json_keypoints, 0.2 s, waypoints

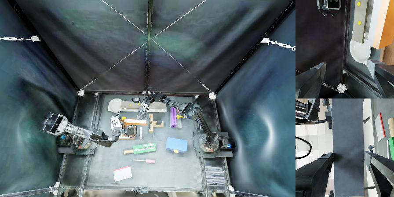R 126 59 199, -84 54 -6, 3 -5 -100, 46. L 108 173 273, 81 -13 -57, -59 -11 -80, 62. Camera -218 -1 1239, 44 -1 -90, 2 -100 2
{"right": {"points": [226.1, -5.9, 205.9, 124.4, 61.1, 231.8, 126.6, 57.5, 166.1]}, "left": {"points": [11.1, 188.3, 342.1, 84.1, 168.2, 240.4, 132.2, 177.1, 306.0]}}

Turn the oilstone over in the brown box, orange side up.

{"right": {"points": [242.0, -16.8, 194.5, 147.1, 54.4, 214.9, 145.3, 54.9, 195.0]}, "left": {"points": [-15.1, 156.8, 327.2, 76.4, 140.2, 240.9, 110.8, 146.3, 315.6]}}
